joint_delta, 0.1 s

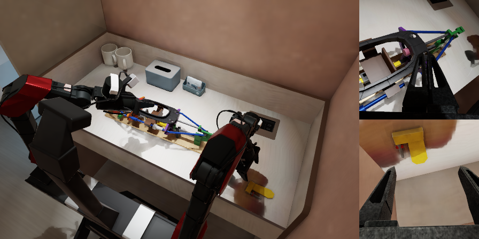R joints -3 112 -87 58 -22 -88, 323 -407 95, 11 -38 -92, 98 -9 16, 70. L joints -52 99 -67 -7 8 -30, 314 -1 210, 73 -55 -41, -44 -83 32, 0. Camera -192 -428 854, 57 35 -74, 52 -85 0

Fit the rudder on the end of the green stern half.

R521528530497457492501 L494471586386501566500
